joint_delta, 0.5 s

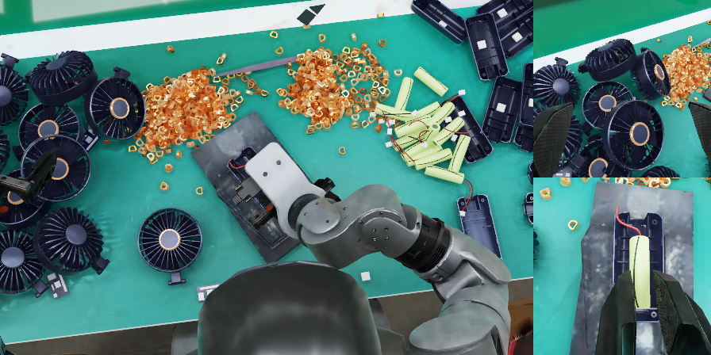R joints -30 -26 35 -30 87 66 -63, 234 -6 61, 53 35 -77, 56 -83 0, 14. L joints -15 57 33 -21 -19 75 -58, 295 271 180, 72 -34 -61, -40 -92 4, 82. Camera 69 15 905, 20 -3 -98, -12 -99 0

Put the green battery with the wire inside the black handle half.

R507498514505437485556486
